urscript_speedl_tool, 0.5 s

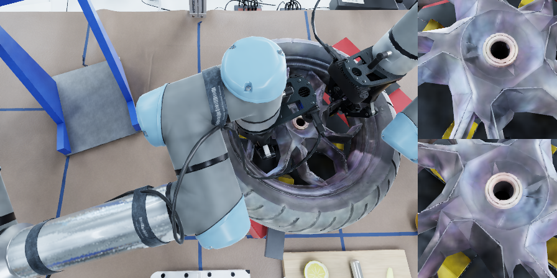R 299 574 279, -17 98 -10, -44 1 90, 14. L 114 569 203, 18 98 6, 33 0 -95, 14. Camera 794, 1 94 33, 100 -1 0

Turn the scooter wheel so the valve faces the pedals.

speedl(in_tool([0.000, 0.017, 0.001, 0.04, -0.01, -0.16]), a=5) # right
rq_move(255) # right
speedl(in_tool([0.000, 0.015, 0.000, 0.02, -0.01, -0.17]), a=5) # left
rq_move(255) # left
